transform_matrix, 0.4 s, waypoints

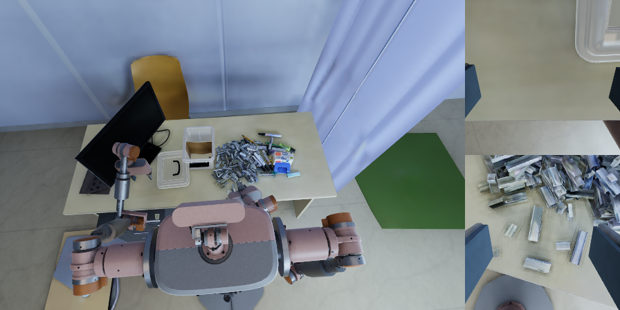R 342 -93 122, 62 16 -77, 27 -96 1, 59. L 450 406 118, -1 -1 -100, -2 -100 1, 78. Camera -108 -50 1261, 50 -2 -87, -8 -100 -2
right matrix: 0.740 0.266 0.617 0.342 0.209 -0.964 0.165 -0.093 0.639 0.007 -0.769 0.122; gripper: 0.059
left matrix: 1.000 -0.019 -0.011 0.450 -0.020 -1.000 -0.013 0.406 -0.011 0.013 -1.000 0.118; gripper: 0.078

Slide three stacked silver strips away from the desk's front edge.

right matrix: 0.961 0.157 0.227 0.383 0.155 -0.988 0.028 -0.075 0.228 0.008 -0.974 0.068; gripper: 0.028
left matrix: 1.000 -0.019 -0.012 0.450 -0.019 -1.000 -0.013 0.406 -0.012 0.013 -1.000 0.118
